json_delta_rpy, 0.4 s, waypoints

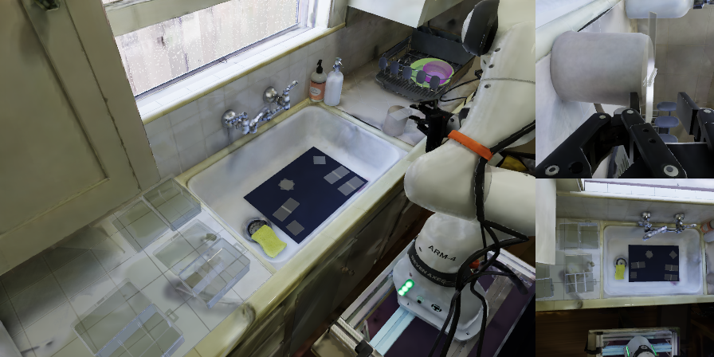R 377 -546 114, 94 -21 -28, 27 -7 96, 40. Camera -49 565 868, 51 -46 -73, -67 -74 0

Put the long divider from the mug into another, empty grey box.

{"arm": {"position": {"x": -0.2, "y": 0.5, "z": 0.1}, "rotation": {"roll": -0.1, "pitch": 0.0, "yaw": 0.1}, "grip": 0.01}}
